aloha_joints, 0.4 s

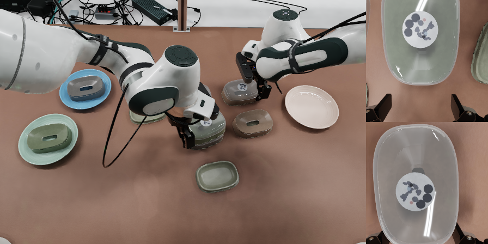R joints 7 44 15 -98 -15 139 -72, 623 -289 4, -1 0 -100, 98 21 -1, 88. L joints -33 35 -24 -105 18 134 -3, 378 7 76, -1 0 -100, -90 -44 1, 88. Camera 0 0 802, 51 0 -86, 1 -100 1
[-0.573, 0.607, -0.425, -1.824, 0.320, 2.336, -0.045, 1.00, 0.130, 0.769, 0.255, -1.708, -0.261, 2.431, -1.260, 0.99]

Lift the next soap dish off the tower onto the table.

[-0.615, 0.711, -0.396, -1.730, 0.350, 2.349, -0.065, 1.00, 0.122, 0.719, 0.269, -1.712, -0.248, 2.385, -1.292, 1.00]
